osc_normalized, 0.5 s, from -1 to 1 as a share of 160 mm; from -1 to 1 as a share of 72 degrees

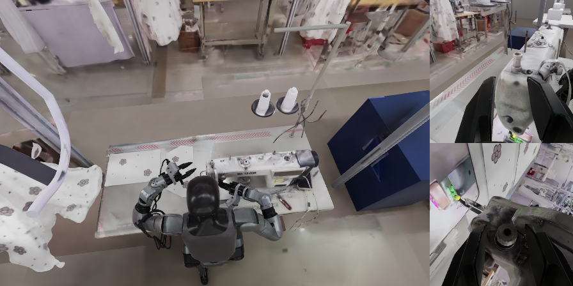R 198 -67 126, 48 77 -42, -2 49 87, 35. L 242 62 262, 45 -89 -4, -89 -45 0, 29. Camera -191 -16 1169, 52 -3 -85, -7 -100 -1

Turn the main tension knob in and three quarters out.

[0.002, 0.005, -0.001, 0.452, -0.004, -0.099, 0.15, 0.000, 0.000, 0.000, 0.000, 0.000, 0.000, 0.26]
